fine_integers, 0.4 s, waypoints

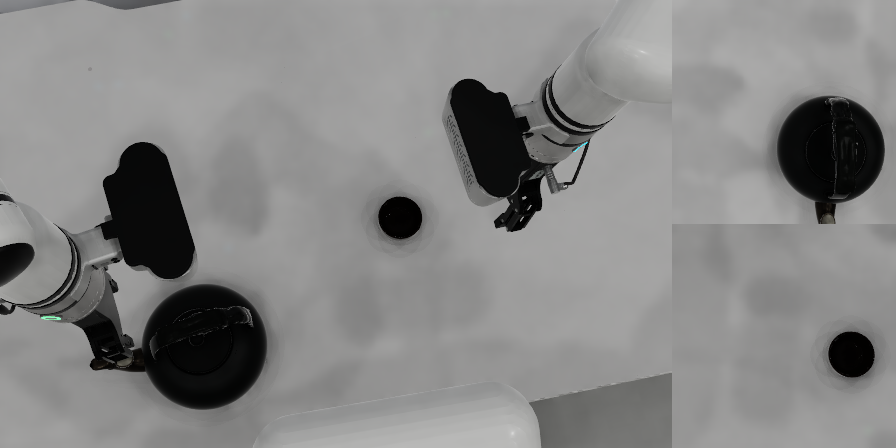R 336 -172 149, -2 17 -99, 100 8 0, 61. L 262 208 231, 1 0 -100, -99 -15 -1, 47. Camera 97 37 1018, 26 -5 -96, -18 -98 0
33649,-17242,14944,-20388,-22122,-1738,6140,26160,20770,23071,-23735,20510,-49,4655

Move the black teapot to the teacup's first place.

done
